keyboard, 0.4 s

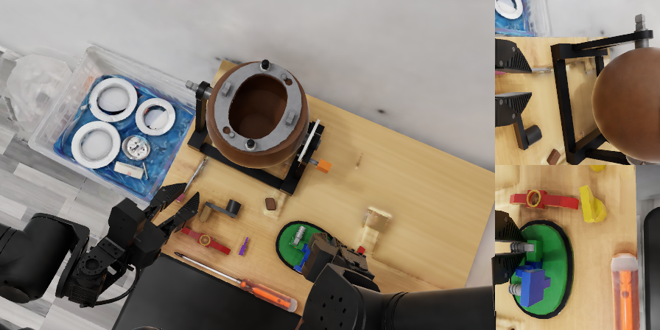R 157 855 42, 15 94 31, -91 0 42, 14. L -118 837 134, 46 62 63, 81 0 -59, 25. Camera 884, 0 97 23, 100 0 0

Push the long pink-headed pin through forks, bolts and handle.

R> x14 L> a11 f3 w1 k1 q3 j1 x1
